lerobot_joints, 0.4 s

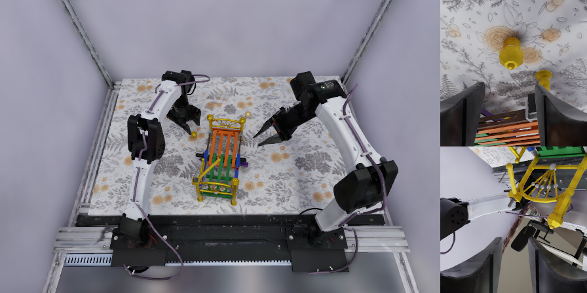R joints 15 93 96 -83 -40 61, 244 -101 275, -3 66 -75, -68 -56 -47, 26. L joints -17 141 134 -83 1 -70, 434 144 69, -1 -1 -100, 80 -59 0, 49. Camera -180 10 949, 51 2 -86, 0 -100 -2
{"right_j1.pos": 14.6, "right_j2.pos": 92.5, "right_j3.pos": 96.0, "right_j4.pos": -83.0, "right_j5.pos": -40.2, "right_j6.pos": 61.0, "right_grip.pos": 30, "left_j1.pos": -16.9, "left_j2.pos": 141.0, "left_j3.pos": 133.7, "left_j4.pos": -83.5, "left_j5.pos": 0.8, "left_j6.pos": -70.2, "left_grip.pos": 58}

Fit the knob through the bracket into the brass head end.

{"right_j1.pos": 14.6, "right_j2.pos": 92.5, "right_j3.pos": 96.0, "right_j4.pos": -82.8, "right_j5.pos": -40.2, "right_j6.pos": 61.0, "right_grip.pos": 31, "left_j1.pos": -17.1, "left_j2.pos": 140.4, "left_j3.pos": 129.8, "left_j4.pos": -77.4, "left_j5.pos": 0.6, "left_j6.pos": -71.0, "left_grip.pos": 59}
